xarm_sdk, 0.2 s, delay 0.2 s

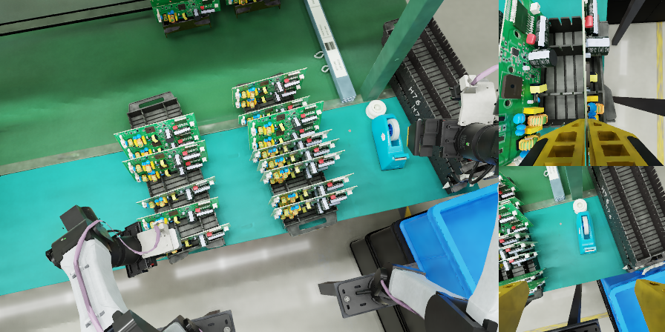R 252 -335 309, 46 -10 -88, -23 -97 0, 94. L 211 240 82, 6 -53 -85, -100 -8 -2, 2. Camera 80 71 939, 30 -7 -95, -23 -97 0
right.set_servo_cartesian([251.5, -335.0, 308.5, -179.8, -28.3, -13.3])
right.set_gripper_position(850)
left.set_servo_cartesian([211.3, 240.3, 82.0, -178.6, -32.3, -86.0])
left.set_gripper_position(17)

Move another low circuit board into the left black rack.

right.set_servo_cartesian([251.6, -334.9, 308.5, -179.7, -28.3, -13.3])
left.set_servo_cartesian([212.3, 237.6, 71.4, -179.8, -27.0, -85.6])
left.set_gripper_position(0)
